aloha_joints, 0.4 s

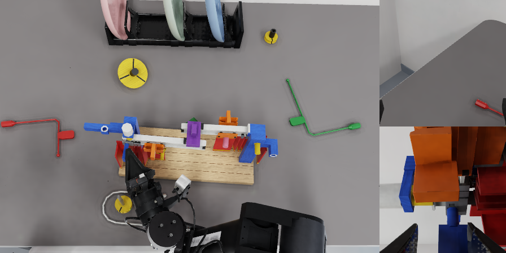R joints 75 116 45 79 49 85, 242 106 155, 91 42 4, 2 5 -100, 36. L joints 66 23 46 -47 31 7, 161 431 274, 75 54 -38, 60 -80 6, 85. Camera -5 9 853, 42 -4 -91, 0 -100 4
[1.159, 0.393, 0.807, -0.816, 0.547, 0.116, 0.99, 1.308, 2.022, 0.787, 1.374, 0.854, 1.490, 0.42]

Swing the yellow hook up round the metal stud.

[1.111, 0.393, 0.809, -0.822, 0.559, 0.124, 1.00, 1.308, 2.021, 0.787, 1.353, 0.856, 1.493, 0.41]
